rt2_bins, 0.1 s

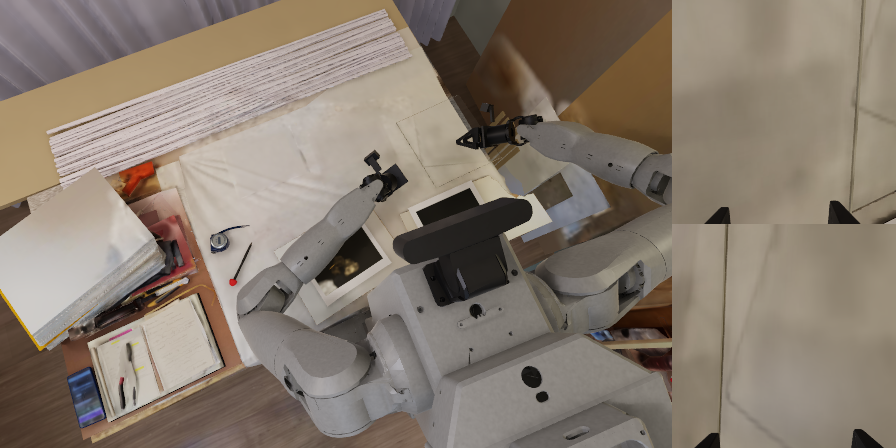R 497 -417 80, 40 63 -66, 10 -75 -65, 48. L 453 -159 80, 27 -57 -78, 9 -79 61, 36. Camera 94 198 1228, 24 -10 -97, -36 -93 1

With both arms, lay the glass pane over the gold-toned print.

0 131 122 128 128 127 126 116 132 124 130 127 127 128 150
